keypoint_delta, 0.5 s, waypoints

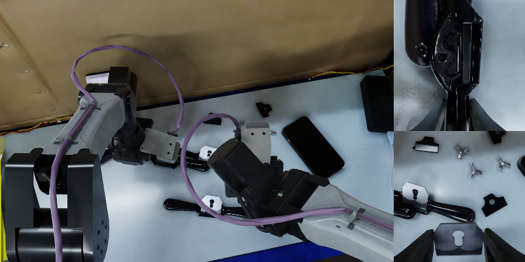R 100 638 215, -1 82 58, 100 -1 3, 43. L -120 725 271, 17 99 -3, -19 0 -98, 20. Camera 739, 0 91 42, 100 0 0

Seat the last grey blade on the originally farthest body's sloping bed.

R500500500505499501495500500 L495480486502500510498500486
